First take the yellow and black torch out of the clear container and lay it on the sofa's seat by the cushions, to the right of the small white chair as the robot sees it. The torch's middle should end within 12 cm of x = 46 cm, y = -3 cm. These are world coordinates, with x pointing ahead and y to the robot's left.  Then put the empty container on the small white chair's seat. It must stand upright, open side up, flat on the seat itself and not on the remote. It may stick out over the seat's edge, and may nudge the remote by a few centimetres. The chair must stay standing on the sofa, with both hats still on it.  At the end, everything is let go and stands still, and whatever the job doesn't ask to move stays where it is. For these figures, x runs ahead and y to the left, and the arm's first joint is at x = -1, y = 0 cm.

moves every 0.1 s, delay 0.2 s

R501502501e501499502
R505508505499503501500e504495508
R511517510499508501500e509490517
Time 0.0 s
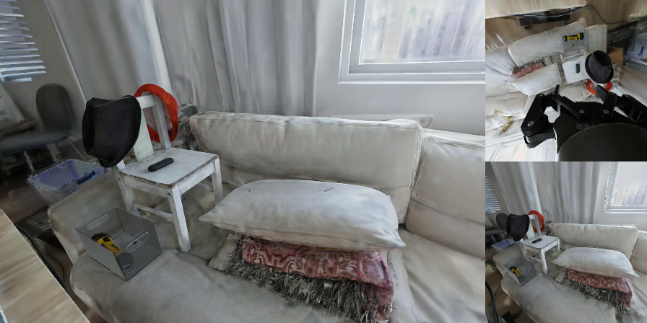C526 R415478392511596527428489569088e363415263

R519529517498513502500e515483529
R527542524497517503500e522478542
R533556529496521503500e529475555
R536568532495524504500e536474567
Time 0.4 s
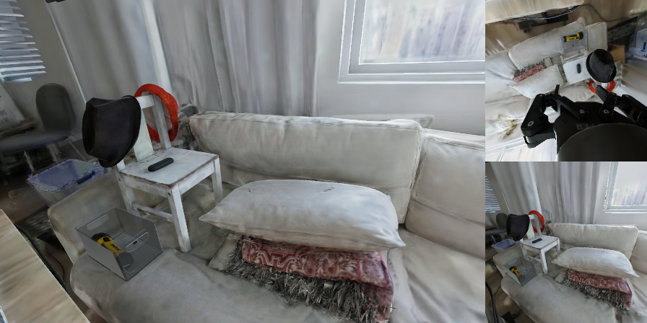C526 R418484394510596524435488575088e366412268

R536580533495526504500e543476576
R533591532495528505500e549481583
R528600529495529506500e555488588
R522608524495530508500e560497591
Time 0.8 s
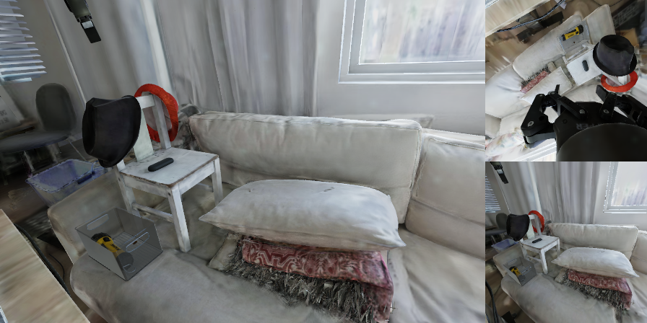C526 R427505402511598517457489590088e376407286

R514614519496530509500e565507592
R506618514496531510500e567518591
R497619509496531511500e568528588
R486618504497531512500e568538583
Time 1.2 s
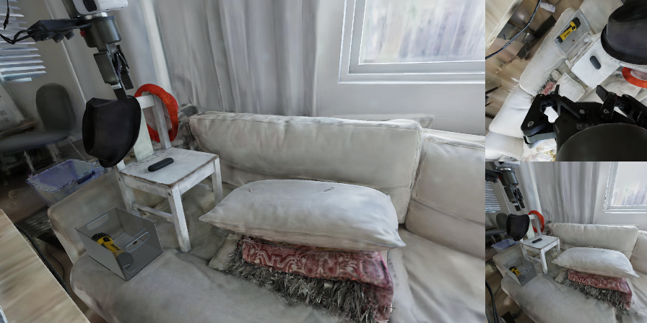C526 R431538406506599510487491599088e392407309

R477614500497531513500e568547576
R470607496498530514500e565553568
R464598493498529514500e561558559
R460588491498528514500e555560550
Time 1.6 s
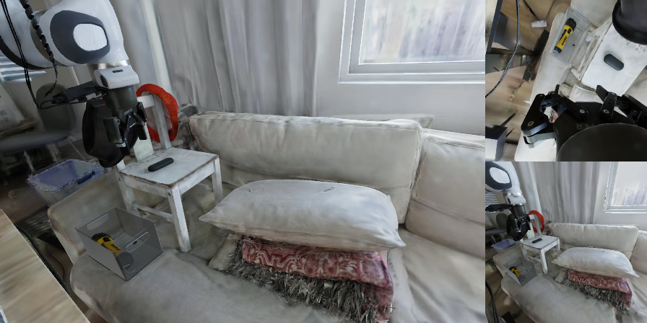C526 R423576402495600504522497597088e411418333

R459576490499526514500e548558541
R460564491499523513500e541555533
R465551493499520511500e534548525
R472538496500516509500e527539517
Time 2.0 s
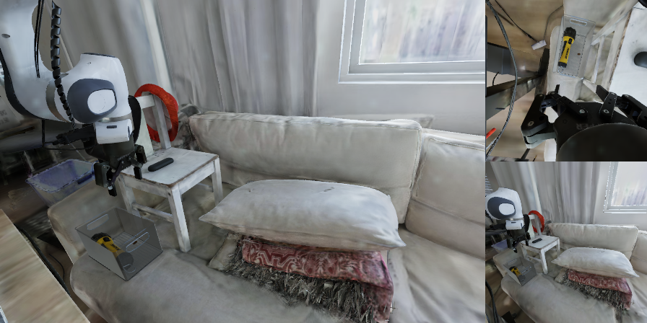C526 R412596396484599503543504590088e422431345

R482524500500511506500e519527510
R491512503501507504500e513516504
R497504506501504502500
R500500507502503501500
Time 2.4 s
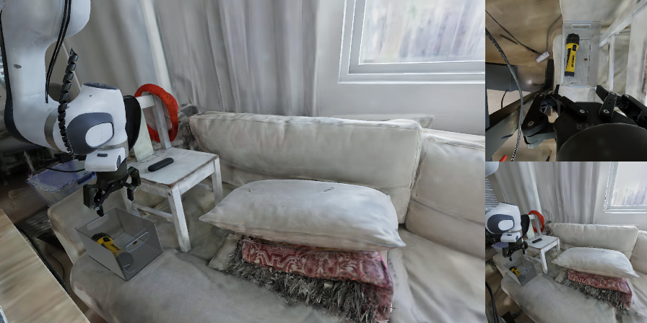C526 R404606393477597504554510584088e428441350

R501499506502503500500
R501499505
R501499504
R500500503
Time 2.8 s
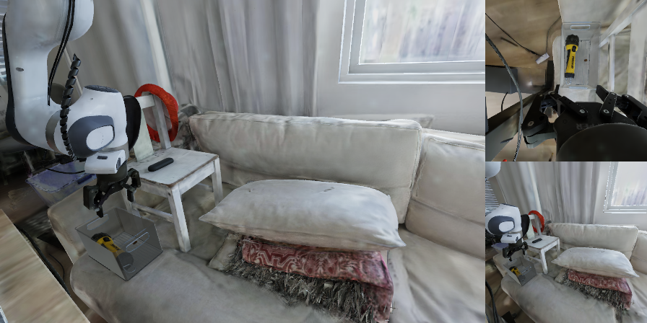C526 R404606394477597505555509583088e429442351

hold
hold
hold
hold
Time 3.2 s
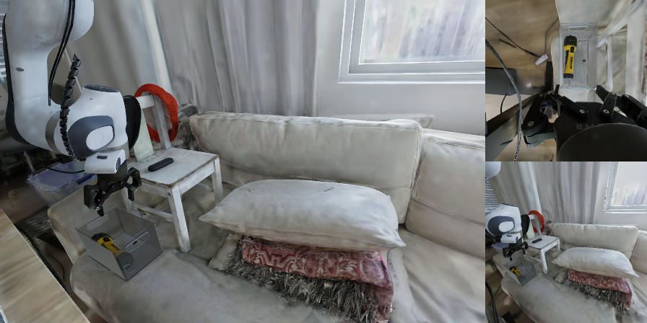C526 R404606395477597506556508583088e429442351

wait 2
R492510507501500502490
R484521514503500505490
R477531519504500507477
R474538522505501508485
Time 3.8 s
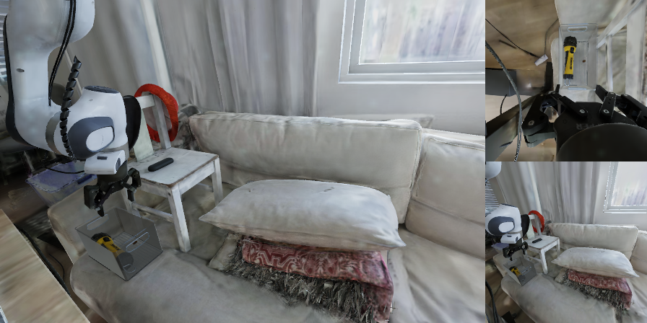C526 R403607396475597507556508582077e430445352

R474542523505501508487
R481534519504500506500
R481535518504499506490
R481536518503498505490
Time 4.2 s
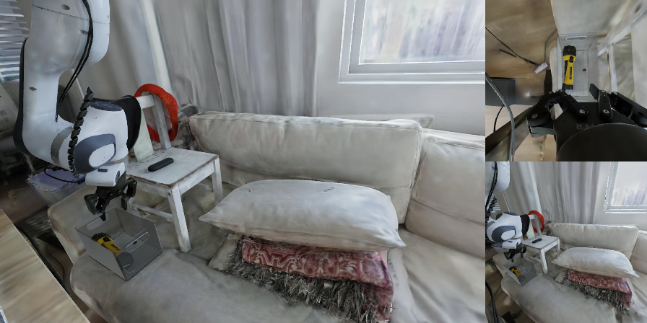C526 R395617402468594511558510581063e434456356

R479539519503498506492
R478544517501498506500
R478547515499498505500
R481545512497497505500
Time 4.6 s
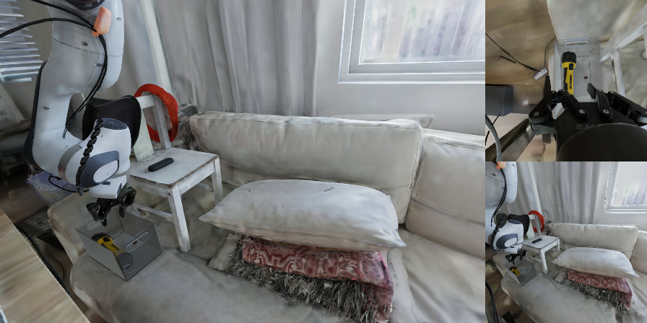C526 R389626406463592513558512581053e436469359

R482544508495497504500
R483543505494496504500
R484539502493496504500
R485536500493496504500
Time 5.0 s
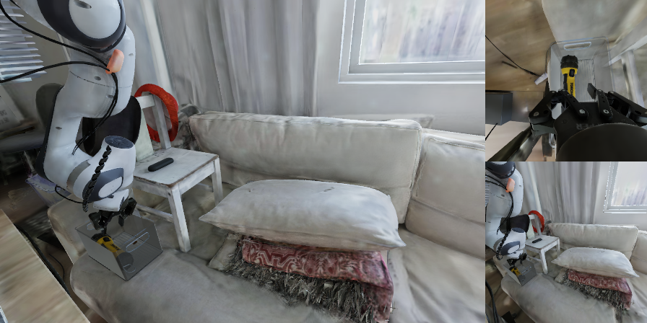C526 R383638409458590511558517579053e437482360

R487531497493496504500
R487527494493496504500
R488524492493496504500
R488522491493496504500
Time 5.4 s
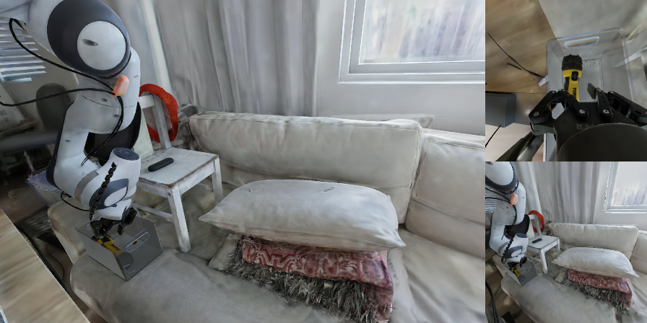C526 R379646409454589506557525578053e436491361

R491516493495496503500
R493515494495496502500
R494515494495496502500
R494515494495496502500
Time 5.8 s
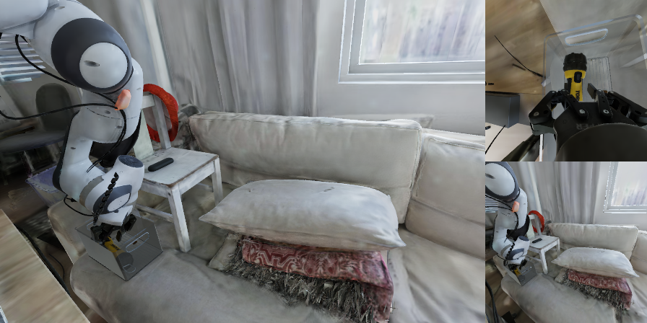C526 R377651408452588502557530577053e436497361

R495512494496496502500
R495512495497496501500
R496511496497496501500
R497513497498496501500
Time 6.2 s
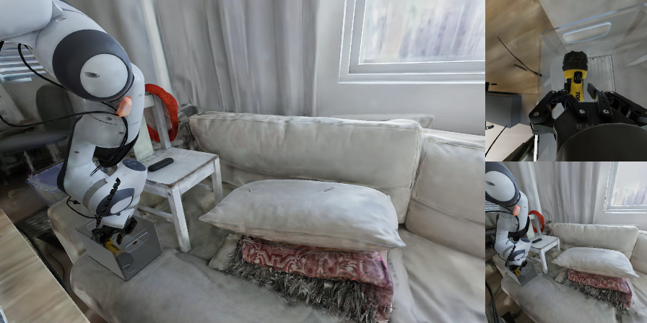C526 R376654408451587500556532576053e435499361

R498516497498496501500
R498515497498496500500e489509506
R499515497499497500500e489509506
R499514498499497500500
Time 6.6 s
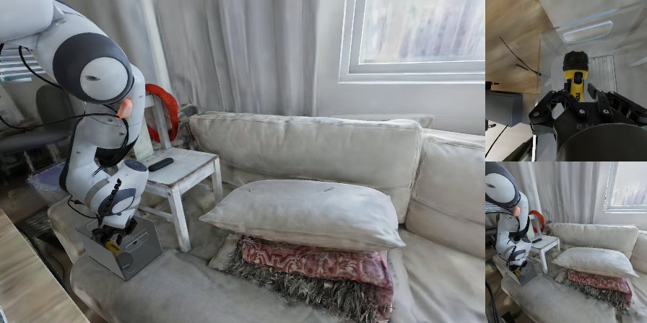C526 R376654408450586498555534576053e435500361

R499514498499496499500
R499514498499496499500
R500513498500496499500
R500513498500497499500
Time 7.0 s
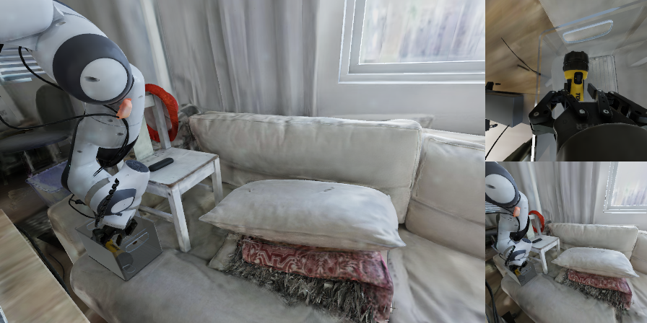C526 R376654408449586498555535576053e435500361

R500513498500497499500
R500513498500497499500
R500513498500497499500
R500513498500497499500
R500513498500497499500
R500513498500497499500
R500513498500497499500
R500505496499497499500
R499497495499496499500
R499500494499496499500
R498502492498496500500
R498505492498496500500
R498508492498496500500
R498511492498496500500
R498513492498496500500
R498513492498496500500
R498513492498496500500
R498512492499496499500
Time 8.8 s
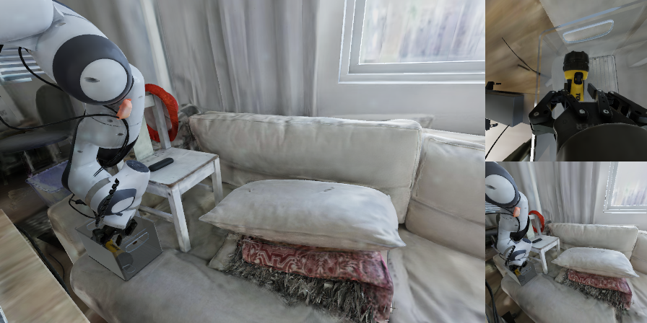C526 R375655408448586497555535576053e435500361

R498512492499496499500
R498511492499496499500
R498511492499496499500
R499511492498497499500
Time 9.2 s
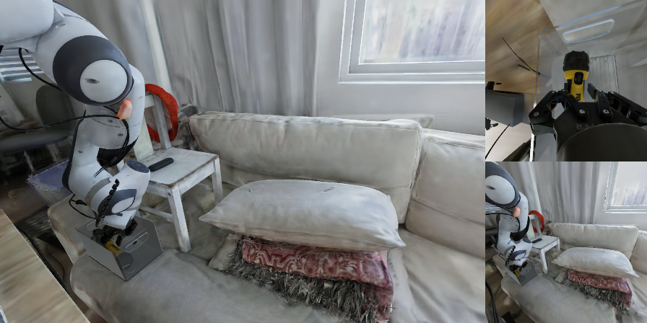C526 R375655408448586497554535576053e434501361

R499510492498497499500
R500508493
R500505494
R501504494
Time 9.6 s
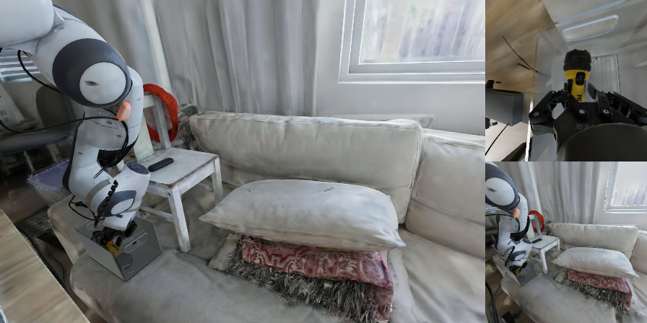C526 R375657407449586496553536577053e433501362

R501504494
R501503495
R501503495
R501503494
R501503495
R501503495
R501503495
R501503495
R501503495
R501503495499499500460
R501503495499499500460
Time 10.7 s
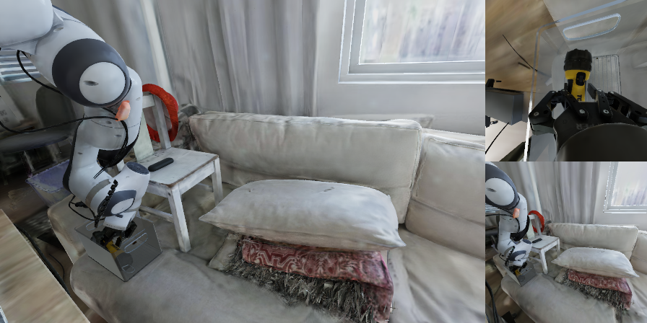C526 R375657407449586495553536577053e432501362

R502504495500500500460
R503504497500500499460
R503504497500500499460
R503504497500500499460
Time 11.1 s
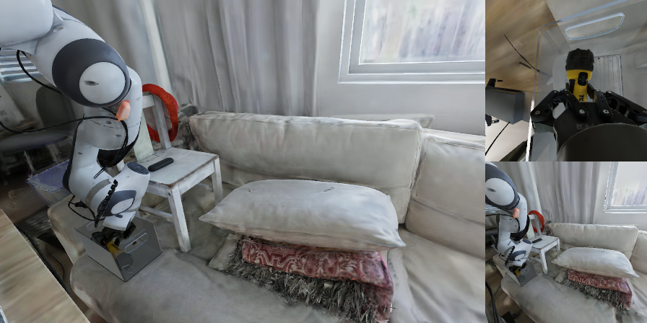C526 R374657407448585494552537577046e432501362

R503504497
R503504497
R503504497
R503504497
R503504497
R503504497
R503504497
R503504497
R503504497
R504495499503500498490
R506486501505500496490
R508476505508500494490
R510466507511500492490
R510449508514499490490
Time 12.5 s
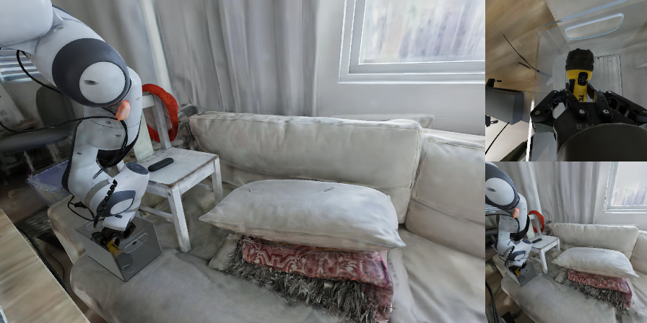C526 R374657407450586497553534578046e432500362

R508432507515499489490
R507415503514499490490
R505425498509499493490
R506418493506499494490
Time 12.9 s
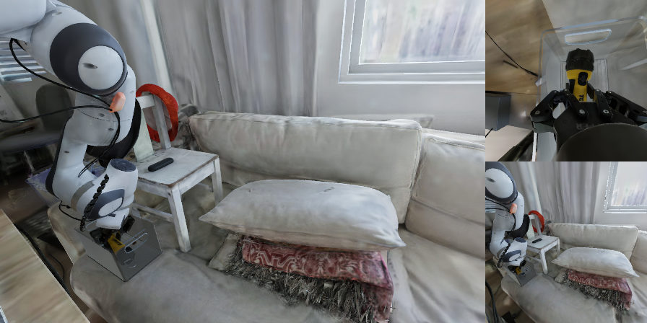C526 R376649410459590511556516582046e431493364

R510412490504501496490
R509426490502502497490
R510419488501502498490
R520428484501503498490
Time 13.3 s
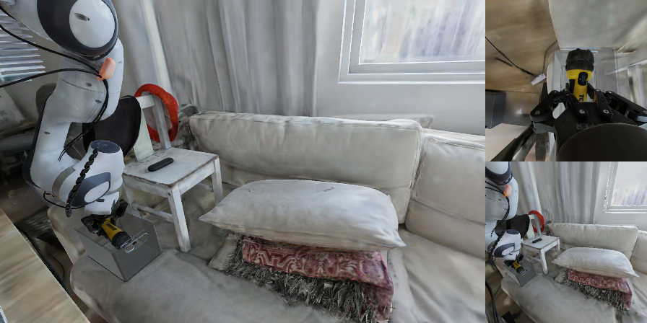C526 R378633410463591515554508584046e430478364

R529435480502504499490
R538442476502505499490
R543454474503506499490
R544463474503505500490
